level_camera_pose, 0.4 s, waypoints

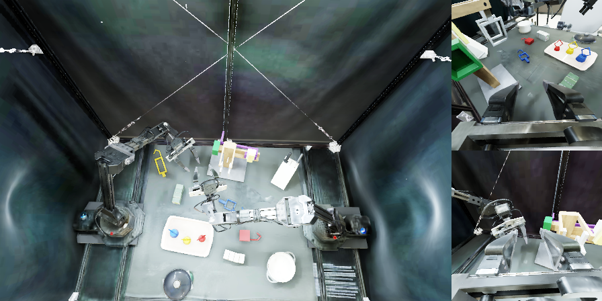R -65 989 397, -22 1 97, 97 6 22, 48. L -121 1110 458, 60 44 -67, -77 9 -64, 53. Camera 1227, 3 90 44, 100 -3 0
R484747349478501597597506522048 L470778364560544433423509436053

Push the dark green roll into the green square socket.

R477767350467488594594506534048 L461785358529550418405507470054
